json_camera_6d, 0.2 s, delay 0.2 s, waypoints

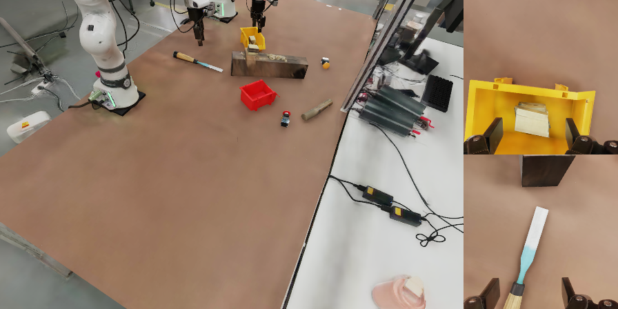R -158 -591 1338, 12 71 70, -5 71 -71, 68. L 151 -755 1527, 2 57 82, 40 75 -53, 68. Camera 870, 6 -60 -80
{"right": {"position": [-0.158, -0.591, 1.338], "rotation": [0.992, -0.051, -0.114, -0.045, 0.707, -0.705], "gripper": 0.068}, "left": {"position": [0.151, -0.755, 1.527], "rotation": [0.917, -0.337, 0.215, 0.399, 0.748, -0.531], "gripper": 0.068}}

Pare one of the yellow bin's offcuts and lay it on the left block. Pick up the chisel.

{"right": {"position": [-0.208, -0.589, 1.365], "rotation": [0.961, -0.060, -0.271, -0.173, 0.634, -0.754], "gripper": 0.068}, "left": {"position": [0.151, -0.755, 1.527], "rotation": [0.917, -0.337, 0.212, 0.398, 0.748, -0.531], "gripper": 0.068}}
